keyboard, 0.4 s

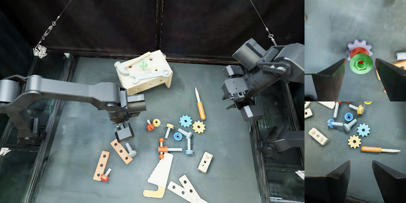R 256 601 278, -33 94 -7, -20 1 98, 33. L -125 742 252, -1 100 0, 37 1 -93, 46. Camera 793, 0 90 43, 100 0 0

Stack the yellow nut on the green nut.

L> d19 r21 w2 q2 l1
